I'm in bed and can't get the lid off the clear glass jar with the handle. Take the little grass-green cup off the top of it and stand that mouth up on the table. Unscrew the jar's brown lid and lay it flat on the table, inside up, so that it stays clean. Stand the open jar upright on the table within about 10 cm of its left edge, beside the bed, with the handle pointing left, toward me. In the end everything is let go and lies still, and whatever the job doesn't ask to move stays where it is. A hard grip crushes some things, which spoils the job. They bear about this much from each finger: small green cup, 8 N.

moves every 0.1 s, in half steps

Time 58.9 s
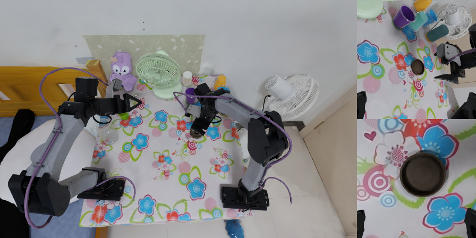C558 R532702367487599507549500587088 L462657368571553546569434470089

hold
hold
hold
hold
hold
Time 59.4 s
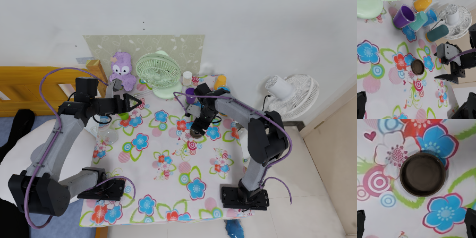C558 R532702367487599507549500587088 L462657368571553546569434470089

hold
hold
hold
hold
hold
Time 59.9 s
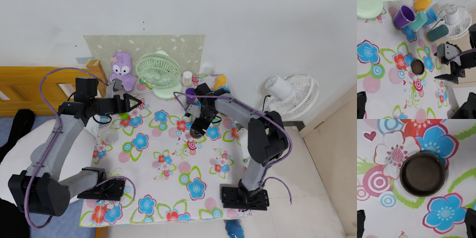C558 R532702367487599507549500587088 L462657368571553546569434470089

done
